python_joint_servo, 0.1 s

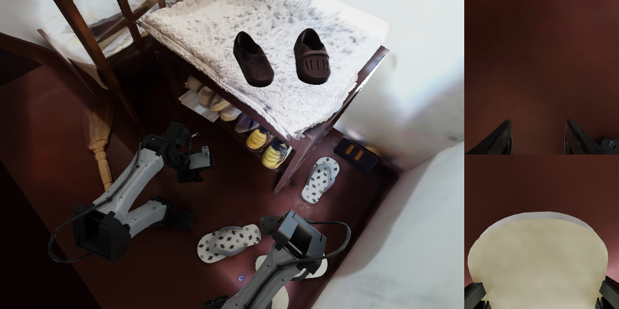R joints 141 108 86 -65 -2 31, -290 -7 101, -7 0 -100, 93 35 -7, 72. L joints -17 58 46 -68 27 59, 142 108 140, 3 -48 -88, -98 -19 8, 39. Camera -154 -14 871, 47 1 -88, 6 -100 2
right.servo_j([2.463, 1.887, 1.503, -1.127, -0.042, 0.538])
right.gripper.move(0.072)
left.servo_j([-0.294, 1.005, 0.796, -1.179, 0.470, 1.021])
left.gripper.move(0.039)

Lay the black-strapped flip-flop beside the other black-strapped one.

right.servo_j([2.508, 1.925, 1.449, -1.122, -0.048, 0.724])
right.gripper.move(0.031)
left.servo_j([-0.127, 1.070, 0.745, -1.081, 0.512, 1.127])
left.gripper.move(0.038)
